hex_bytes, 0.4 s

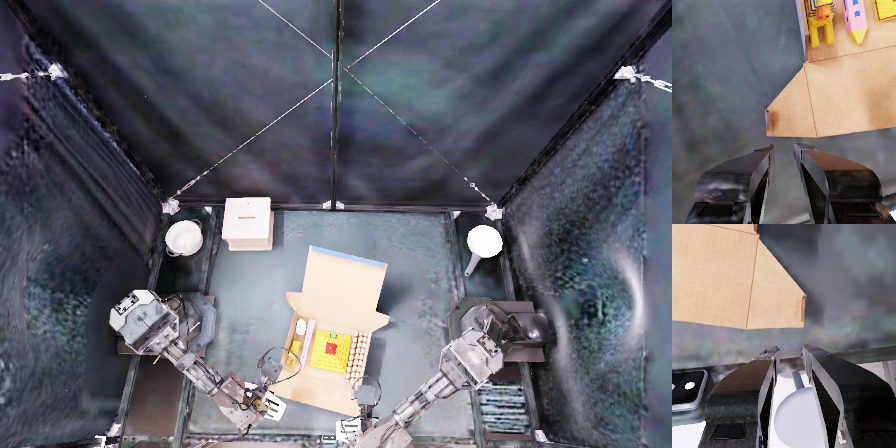R 105 1180 -45, 11 97 23, 99 -11 -4, 15. L -188 1178 35, 0 96 27, 91 11 -40, 15. Camera 1250, 2 90 43, 100 -2 0

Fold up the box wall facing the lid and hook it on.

7A67FC7F38BB89B87FC6D7AD80180B7488AE766C80
